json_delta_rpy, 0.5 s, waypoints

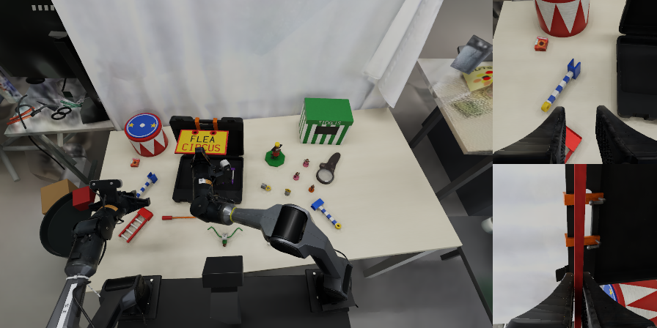R 392 93 252, 99 11 -13, -13 2 -99, 5. L 259 315 224, 74 4 -67, 5 -100 0, 25. Camera -112 -33 950, 54 -3 -84, -5 -100 0

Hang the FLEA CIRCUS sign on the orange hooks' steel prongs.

{"right": {"position": {"x": 11.5, "y": -2.9, "z": -5.6}, "rotation": {"roll": 0.2, "pitch": -0.2, "yaw": -0.2}, "grip": 0.00}, "left": {"position": {"x": -0.1, "y": 0.0, "z": -0.2}, "rotation": {"roll": -0.1, "pitch": -0.4, "yaw": -0.7}}}
